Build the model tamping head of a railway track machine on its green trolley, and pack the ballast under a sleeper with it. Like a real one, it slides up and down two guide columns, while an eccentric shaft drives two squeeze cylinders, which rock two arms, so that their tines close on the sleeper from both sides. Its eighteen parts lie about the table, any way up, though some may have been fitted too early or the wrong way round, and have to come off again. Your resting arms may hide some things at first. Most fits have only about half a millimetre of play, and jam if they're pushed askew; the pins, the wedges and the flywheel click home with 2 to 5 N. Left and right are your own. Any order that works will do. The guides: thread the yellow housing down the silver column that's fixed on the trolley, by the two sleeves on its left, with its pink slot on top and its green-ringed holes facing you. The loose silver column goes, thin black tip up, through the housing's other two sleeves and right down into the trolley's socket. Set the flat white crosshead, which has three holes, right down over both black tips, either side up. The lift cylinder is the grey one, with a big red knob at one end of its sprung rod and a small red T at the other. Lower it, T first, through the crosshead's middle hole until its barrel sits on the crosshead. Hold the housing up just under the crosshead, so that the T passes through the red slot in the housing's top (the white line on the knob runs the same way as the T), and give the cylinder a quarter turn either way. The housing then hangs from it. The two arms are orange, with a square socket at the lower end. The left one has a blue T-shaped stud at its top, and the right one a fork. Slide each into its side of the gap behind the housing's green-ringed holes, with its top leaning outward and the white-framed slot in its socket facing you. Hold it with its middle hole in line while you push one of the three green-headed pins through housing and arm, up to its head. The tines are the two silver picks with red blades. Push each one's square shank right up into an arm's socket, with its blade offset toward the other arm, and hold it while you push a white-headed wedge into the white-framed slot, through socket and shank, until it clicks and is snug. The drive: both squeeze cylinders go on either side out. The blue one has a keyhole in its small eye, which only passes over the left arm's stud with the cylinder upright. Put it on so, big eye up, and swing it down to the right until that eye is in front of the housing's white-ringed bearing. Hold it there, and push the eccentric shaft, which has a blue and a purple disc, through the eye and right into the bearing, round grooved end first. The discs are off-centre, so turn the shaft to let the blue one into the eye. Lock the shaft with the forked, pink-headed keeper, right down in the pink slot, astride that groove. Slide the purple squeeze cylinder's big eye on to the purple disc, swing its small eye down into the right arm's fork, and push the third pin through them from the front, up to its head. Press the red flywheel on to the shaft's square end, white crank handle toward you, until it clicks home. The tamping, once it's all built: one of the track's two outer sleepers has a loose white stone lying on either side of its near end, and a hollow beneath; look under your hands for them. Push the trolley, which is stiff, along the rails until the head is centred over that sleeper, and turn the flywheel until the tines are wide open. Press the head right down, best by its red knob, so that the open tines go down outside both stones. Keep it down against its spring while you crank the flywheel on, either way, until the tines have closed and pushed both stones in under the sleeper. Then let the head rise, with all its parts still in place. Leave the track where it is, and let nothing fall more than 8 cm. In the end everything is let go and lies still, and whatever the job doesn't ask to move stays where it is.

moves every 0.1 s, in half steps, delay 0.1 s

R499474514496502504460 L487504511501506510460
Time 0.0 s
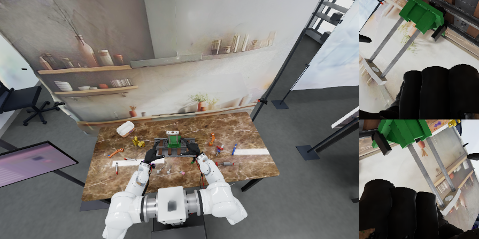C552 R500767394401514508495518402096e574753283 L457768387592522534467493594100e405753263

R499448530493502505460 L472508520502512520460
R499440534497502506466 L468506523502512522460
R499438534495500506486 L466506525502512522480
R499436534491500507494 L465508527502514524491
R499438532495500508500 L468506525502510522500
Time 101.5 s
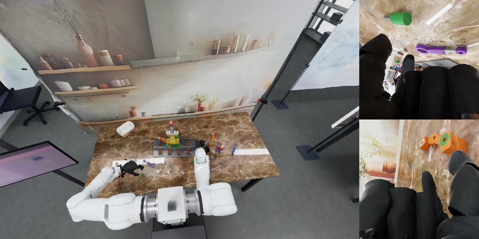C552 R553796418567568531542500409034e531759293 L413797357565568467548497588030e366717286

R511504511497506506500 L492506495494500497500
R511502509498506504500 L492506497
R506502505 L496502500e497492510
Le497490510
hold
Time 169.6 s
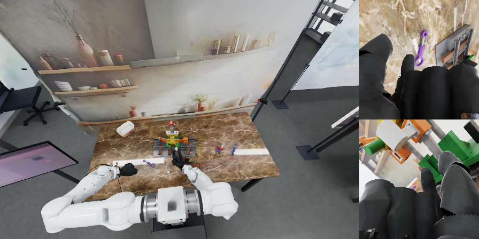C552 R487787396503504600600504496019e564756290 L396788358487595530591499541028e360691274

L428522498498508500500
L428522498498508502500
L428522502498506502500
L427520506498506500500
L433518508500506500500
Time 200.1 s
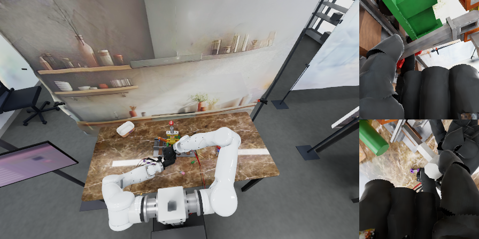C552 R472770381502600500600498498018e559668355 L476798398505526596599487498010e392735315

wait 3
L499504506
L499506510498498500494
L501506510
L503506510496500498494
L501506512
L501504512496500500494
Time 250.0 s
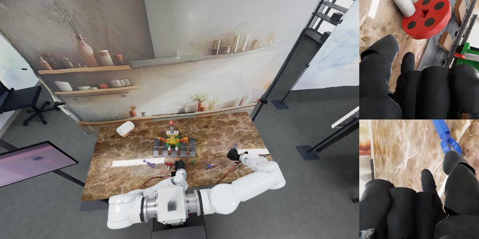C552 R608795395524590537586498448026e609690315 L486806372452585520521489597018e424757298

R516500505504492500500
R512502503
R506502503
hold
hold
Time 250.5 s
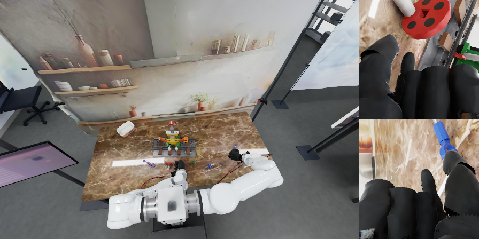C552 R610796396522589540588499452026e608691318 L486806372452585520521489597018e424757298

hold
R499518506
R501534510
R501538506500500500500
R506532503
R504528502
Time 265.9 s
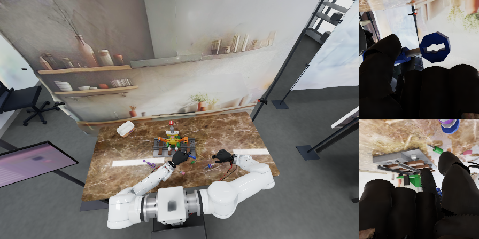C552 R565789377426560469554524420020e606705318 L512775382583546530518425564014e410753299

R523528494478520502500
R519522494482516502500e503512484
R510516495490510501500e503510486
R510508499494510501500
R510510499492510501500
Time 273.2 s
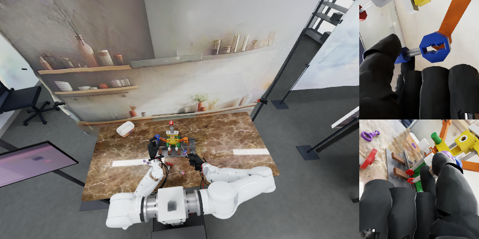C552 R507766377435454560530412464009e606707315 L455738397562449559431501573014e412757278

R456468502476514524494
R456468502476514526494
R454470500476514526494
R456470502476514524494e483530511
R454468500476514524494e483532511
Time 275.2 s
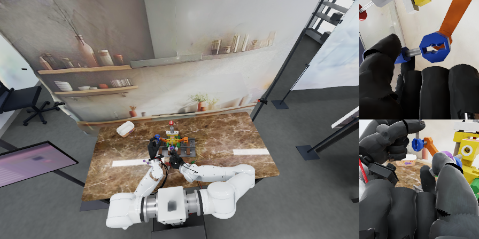C552 R480751378482481597570428499009e592725325 L455738397562449559432501573014e412757278

R500496502
R500494502
R500496502
R500496502
R500496502
R502496502
R502496502
R502496502
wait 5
L501500506
L501502512498502498490
L501502512
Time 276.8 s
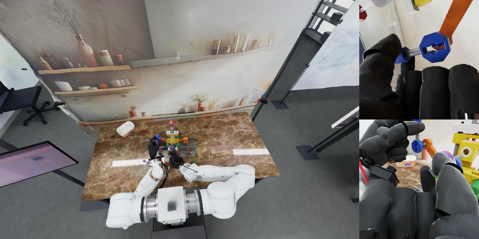C552 R480750379483482597570429499009e592725325 L455738398562449559432501573014e413758279

L499500506
hold
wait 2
L499502506
L499502510
L499500512
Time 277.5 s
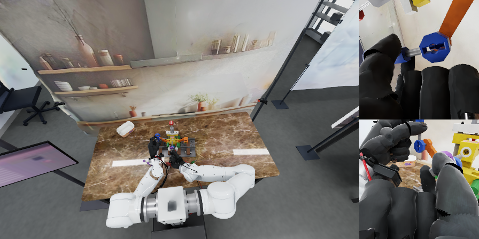C552 R480750379483481597570429499009e592725325 L455738400562449559432502574014e413758280

L499500512
L499500512
L501500512
L501502512
L501502512
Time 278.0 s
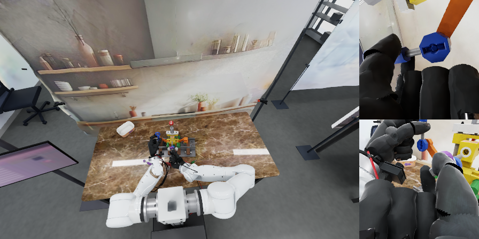C552 R480750379483481597570429499009e592725325 L455738403562449559432502573014e414758282

L499502508
hold
hold
hold
L510498499502502518490
L518496498505502535490
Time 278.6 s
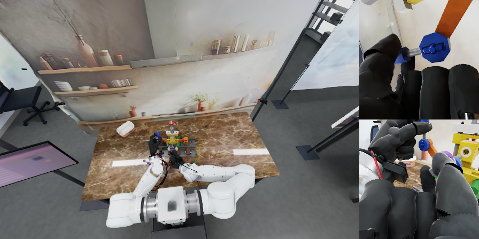C552 R480750379483481597570429499009e592725325 L456738404564450559432500574014e414758284

L520498498504500541490
L522498496504500541490
L522498496504502541490
L522500496504502541490
L520502498504502541490
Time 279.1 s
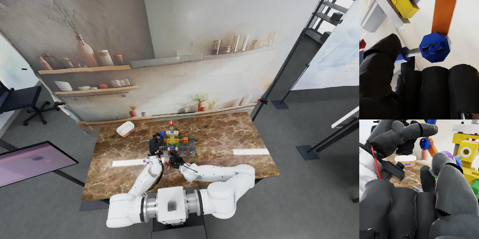C552 R480750379483481597570429499009e592725325 L460738404577473557437475573014e408755285

L522502498502502540490
L520504498502502542490
L520504496502502542490
L518508498500500540490
L518506496500500540490
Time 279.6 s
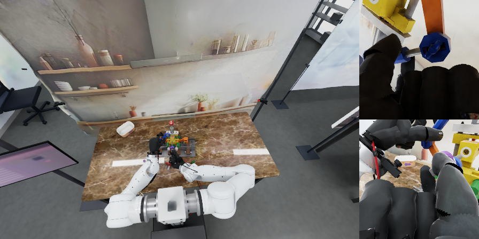C552 R480750379483481597570429499009e592725325 L465740404582502557451453573014e400752287

L516508495500502540490
L514510495502502540490
L514512497502500540490
L512512497500500540490
L512512497500502540490
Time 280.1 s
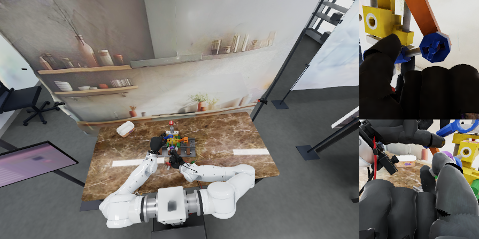C552 R480750379483481597570429499009e592725325 L468743404576531558470438572014e393748290

L510512497500502540490
L508512497500500540490
L508514497502500540490
L506512497502502540490
L504512496501502538490
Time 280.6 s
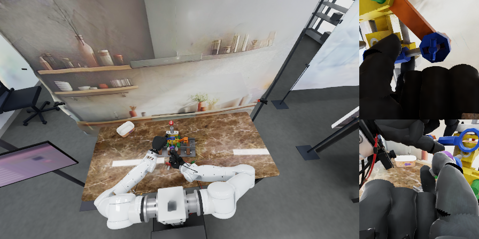C552 R480750379483481597570429499009e592725325 L470747404560556558494431572014e387742294

L504508496500502524490
L504508496502500524490
L502512498501500532490
L502508496500502524490
L502502496501502510490
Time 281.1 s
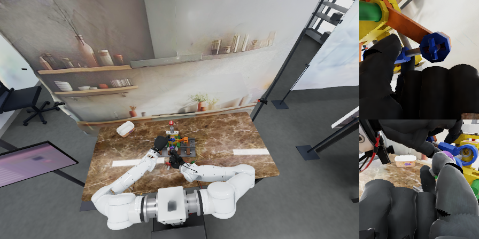C552 R480750379483481597570429499009e592725325 L470749404543569558512432572014e384738297

hold
hold
hold
R498500504507506507494 L502500500
R497502508517510514494 L502498502
R498512502509506509494
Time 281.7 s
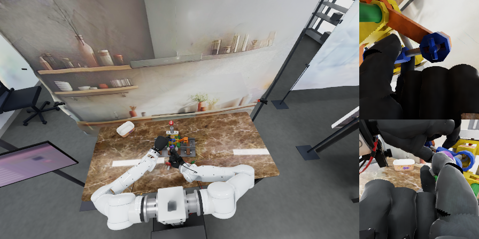C552 R480749380486476596573432494009e591726324 L470749404541570558514432572014e384738298

R500512498
hold
hold
R499502506
R499502512
R499500512
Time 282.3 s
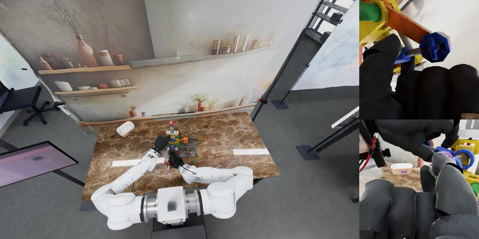C552 R480750380488474596574434491009e590728323 L470749404541570558514432572014e384738298

R499498512
R499500514
R499500512e497510490
R499498514e497512490
R501502514
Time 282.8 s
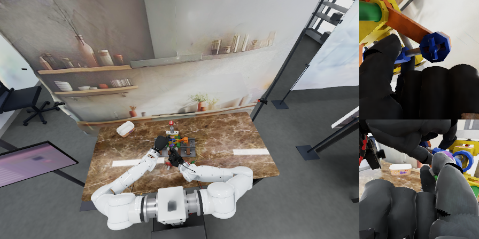C552 R480750383488473596574434491009e590729323 L470749404541570558514432572014e384738298

R501502512
R499502512
R499500514
R499500512
R499500512
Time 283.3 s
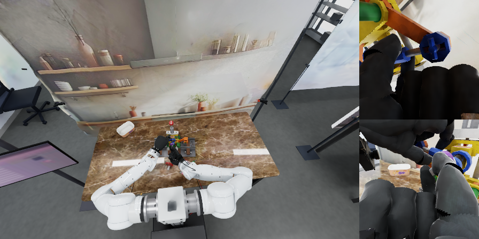C552 R480750386488474596574434491009e589730323 L470749404541570558514432572014e384738298

R499500514
R501500512e497508494
R501500512e497508494
R501502514
R499502514
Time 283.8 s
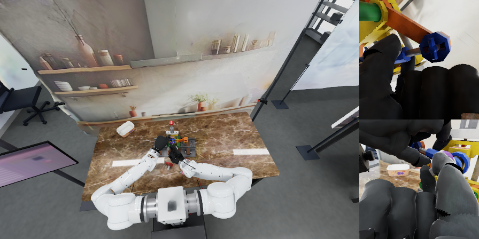C552 R480750389488474596574434491009e589730323 L470749404541570558514432572014e384738298

R499500514
R499500514
R499500512
R501500512
R501500514
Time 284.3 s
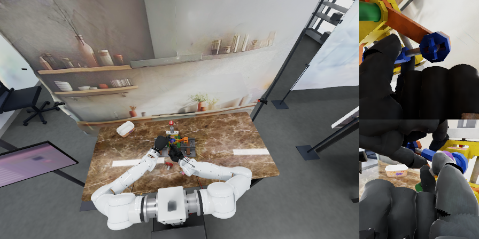C552 R480750392488474596574434491009e588730323 L470749404541570558514432572014e384738298

R499500512
R499500510
R499500508
R500500500
hold
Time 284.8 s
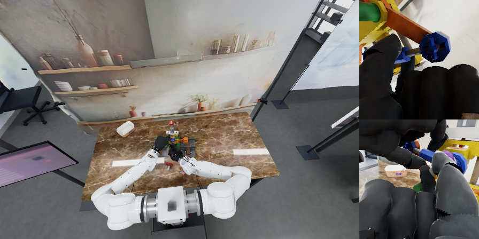C552 R480750394488474596574434491009e588730324 L470749404541570558514432572014e384738298

hold
hold
hold
L502500498500500500517
L502500498500500500517
L500500498500500500513
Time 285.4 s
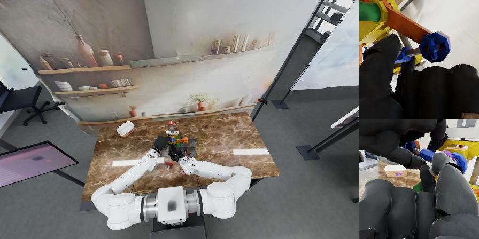C552 R480750394488474596574434491009e588730324 L470749404541570558514432572018e384737298

hold
hold
L496502502
L496502502
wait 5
L487478483
L477458468
L479456468
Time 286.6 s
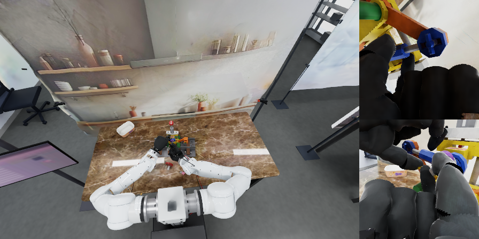C552 R480750394488474596574434491009e588730324 L469747402541570558514432572024e382736297

L489458483
L497458494
L500456498
L502462500
L502468500
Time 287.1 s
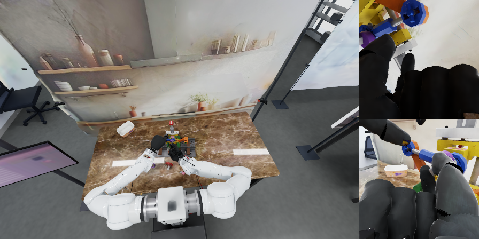C552 R480750394488474596574434491009e588730324 L466738398541571558514432572024e378732295

L500474500
L500478500
L500480500
L502478500
L502484500
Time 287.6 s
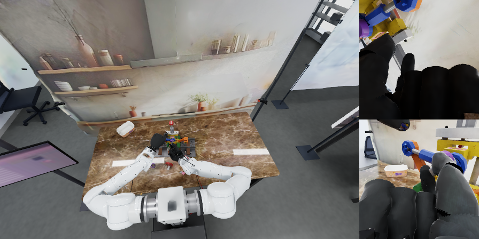C552 R480750394488474596574434491009e588731324 L466733398541570558514432572024e377731296

R498500502501498516494 L502490500
R498500502501498532494 L500496500
R500502502500500540494 L500496500
R500502500498500540494
R502504500498500540494
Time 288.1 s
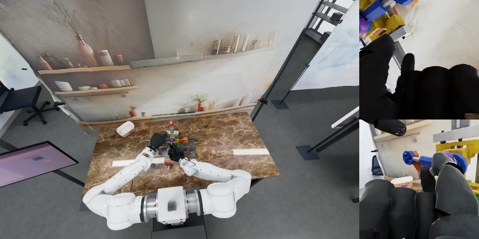C552 R479750394493471596587452491009e587735319 L466732398541570558514432572024e377731296

R500504500500500540494
R500504500501500538494
R500504502499500538494
R500504502498500540494e469536469
R500504500500500540494e465538469
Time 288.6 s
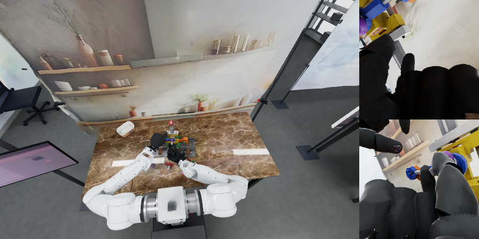C552 R479750394503470595599485492009e582742314 L466732398541570558514432572024e377731296

R502504500500502540494
R502504502498500540494
R500504502499500538494
R500504502499500538494
R500504502498500540494
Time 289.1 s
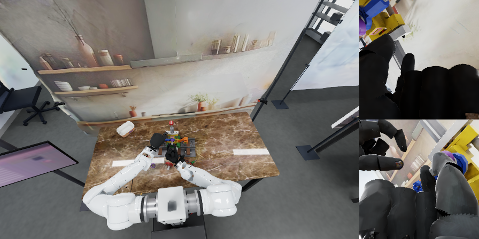C552 R479750394513473595597521492009e573749309 L466731398541570558514432572024e377731296

R500504502500500540494
R500504502501500538494
R500504502499500538494e449522487
R498504500498500540494e445520485
R500504500498500540494
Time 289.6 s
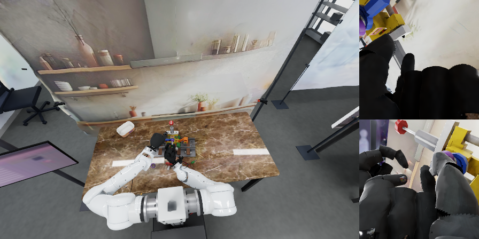C552 R479749394521479595584554493009e562754307 L466731398541570558514432572024e377731296

R498504500501500538494
R498504502501500538494
R498504502499500538494
R498504502499500538494
R498502502501500538494
